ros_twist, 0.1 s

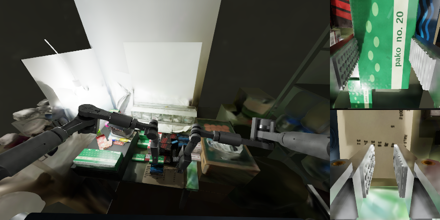R 392 -75 86, 2 21 -98, 100 -8 1, 20. L 440 63 115, -1 0 -100, -100 6 1, 47. Base. Camera 55 -2 804, 81 2 -58, 2 -100 0

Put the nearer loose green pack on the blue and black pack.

right_twist: {linear: {x: 0.000, y: 0.000, z: 0.000}, angular: {x: 0.00, y: 0.00, z: 0.00}}
right_gripper: {position: 0.021}
left_twist: {linear: {x: 0.001, y: -0.017, z: 0.000}, angular: {x: 0.00, y: 0.00, z: -0.08}}
left_gripper: {position: 0.045}
cmd_vel: {linear: {x: 0.000, y: 0.000}, angular: {z: 0.00}}
